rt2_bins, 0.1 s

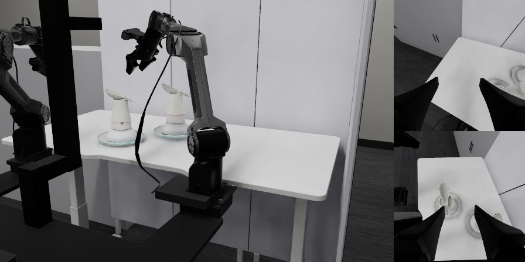R 331 130 280, 22 64 -74, 97 -19 13, 61. L 222 401 260, 70 32 -63, 40 -92 -2, 84. Camera -818 -645 426, 88 40 -27, 42 -91 1

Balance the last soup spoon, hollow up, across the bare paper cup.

0 129 127 129 128 128 127 97 128 128 128 128 128 128 39
